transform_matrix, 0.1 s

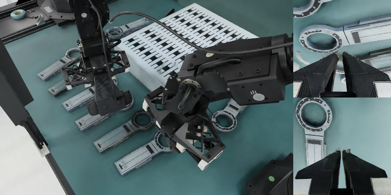R -119 -233 83, 0 7 -100, 1 -100 -7, 0. L -130 52 40, 11 43 -90, -97 26 0, 5. Camera -301 -386 510, 39 51 -77, 79 -62 -1
right matrix: 1.000 0.013 0.000 -0.119 0.013 -0.997 0.074 -0.233 0.001 -0.074 -0.997 0.083; gripper: 0.000
left matrix: -0.235 -0.965 0.112 -0.130 -0.864 0.260 0.430 0.052 -0.444 0.004 -0.896 0.040; gripper: 0.005

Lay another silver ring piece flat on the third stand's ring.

right matrix: 1.000 0.013 -0.001 -0.119 0.013 -0.997 0.076 -0.233 0.000 -0.076 -0.997 0.083
left matrix: -0.233 -0.966 0.116 -0.130 -0.859 0.260 0.442 0.057 -0.457 0.004 -0.890 0.026; gripper: 0.000
